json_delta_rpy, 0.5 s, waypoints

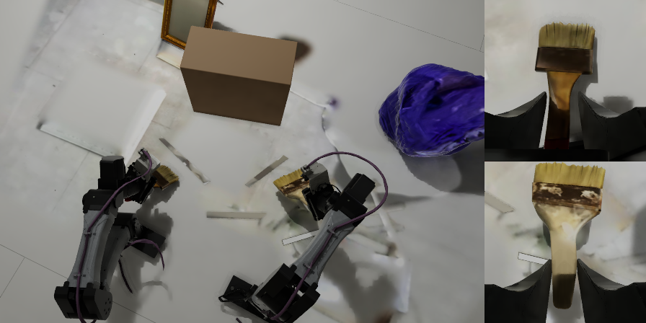R 332 -248 149, 24 46 -85, 85 -53 -4, 31. L 152 254 81, 57 -12 -81, -21 -98 -1, 40. Camera 66 -144 1178, 26 14 -95, 46 -89 0

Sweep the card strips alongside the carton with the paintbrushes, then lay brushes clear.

{"right": {"position": {"x": -14.4, "y": 14.7, "z": -14.8}, "rotation": {"roll": 5.6, "pitch": -2.4, "yaw": 12.8}, "grip": 0.00}, "left": {"position": {"x": 9.6, "y": 0.3, "z": 6.9}, "rotation": {"roll": 0.1, "pitch": -2.7, "yaw": -0.7}, "grip": 0.00}}
